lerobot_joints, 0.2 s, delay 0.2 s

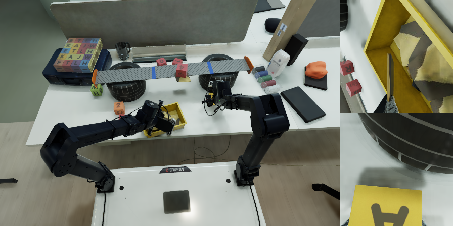R joints 8 98 50 0 2 2, 415 -238 34, 63 7 -77, 11 -99 0, 43. L joints -47 80 43 -6 -9 84, 282 44 104, 59 -43 -68, -56 39 -73, 0. Camera -197 9 858, 55 0 -84, -4 -100 -3
{"right_j1.pos": 8.1, "right_j2.pos": 97.6, "right_j3.pos": 49.7, "right_j4.pos": -0.3, "right_j5.pos": 2.1, "right_j6.pos": 1.8, "right_grip.pos": 50, "left_j1.pos": -47.3, "left_j2.pos": 80.2, "left_j3.pos": 43.2, "left_j4.pos": -5.6, "left_j5.pos": -9.2, "left_j6.pos": 84.2, "left_grip.pos": 0}

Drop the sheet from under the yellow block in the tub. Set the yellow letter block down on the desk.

{"right_j1.pos": 8.1, "right_j2.pos": 97.6, "right_j3.pos": 49.6, "right_j4.pos": -0.2, "right_j5.pos": 2.1, "right_j6.pos": 1.8, "right_grip.pos": 35, "left_j1.pos": -45.9, "left_j2.pos": 80.8, "left_j3.pos": 41.8, "left_j4.pos": -5.5, "left_j5.pos": -7.5, "left_j6.pos": 85.6, "left_grip.pos": 0}
